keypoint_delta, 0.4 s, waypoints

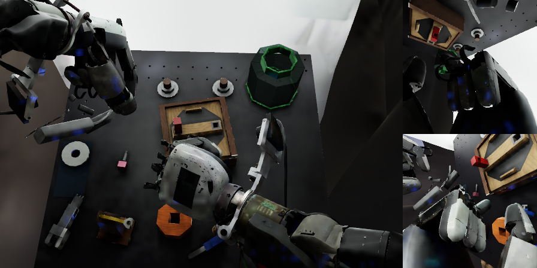R -10 621 249, -23 96 12, 91 26 -33, 24, tips 40 96 66, 43 46 71, 23 74 2, 36 73 -13, 47 71 -29. L -109 529 333, 72 61 -33, -8 55 83, 23, tips 34 -96 76, 32 -45 78, 25 -73 17, 41 -70 5, 56 -67 -8. Camera 701, 0 89 46, 100 0 0

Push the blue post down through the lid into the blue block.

R542521490459484446453483412i500500500 L500500500500503504500498496t500500500i500500500
